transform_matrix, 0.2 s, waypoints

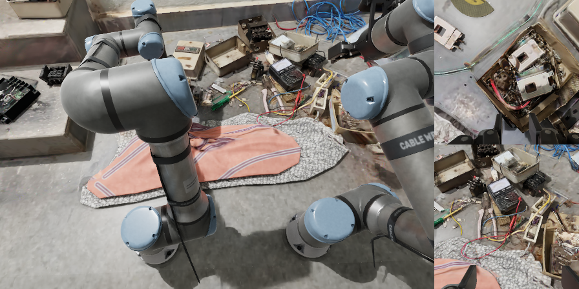R 374 -325 441, 52 -1 -85, -2 -100 0, 87. L 613 252 151, 0 0 -100, 55 -84 0, 32. Camera -162 40 942, 50 0 -87, -4 -100 -2
right matrix: 0.853 -0.016 0.521 0.374 -0.013 -1.000 -0.009 -0.325 0.521 0.001 -0.854 0.441; gripper: 0.087
left matrix: 0.838 0.546 -0.002 0.613 0.546 -0.838 -0.004 0.252 -0.004 0.003 -1.000 0.151; gripper: 0.032

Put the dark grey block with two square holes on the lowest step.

left matrix: 0.509 0.860 0.001 0.606 0.860 -0.509 -0.005 0.151 -0.003 0.003 -1.000 0.124
